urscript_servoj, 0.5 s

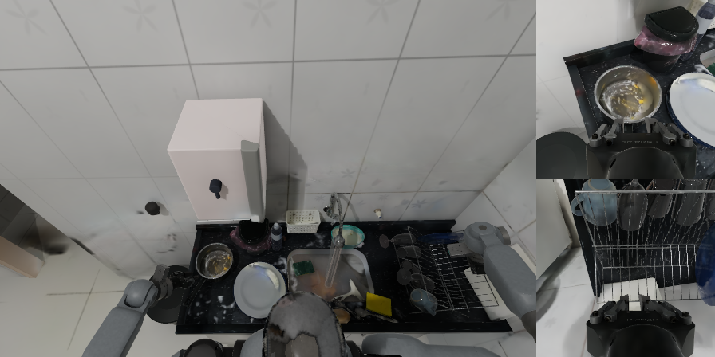R joints -59 -23 6 92 -2 -4 -71, 318 -713 297, 2 -41 -91, 100 -7 6, 18. L joints 155 -27 -97 -118 -64 34 25, 353 404 176, 53 -33 -78, -42 -90 9, 35. Camera -67 41 1305, 65 3 -76, 1 -100 -3
servoj([-1.0373, -0.4086, 0.1095, 1.6139, -0.0314, -0.0626, -1.2384]) # right
rq_move(211) # right
servoj([2.7091, -0.4736, -1.7000, -2.0598, -1.1098, 0.5955, 0.4301]) # left
rq_move(166) # left

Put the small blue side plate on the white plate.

servoj([-1.8035, -0.6761, 0.7507, 1.2284, 0.2135, -0.0663, -1.3330]) # right
rq_move(188) # right
rq_move(165) # left
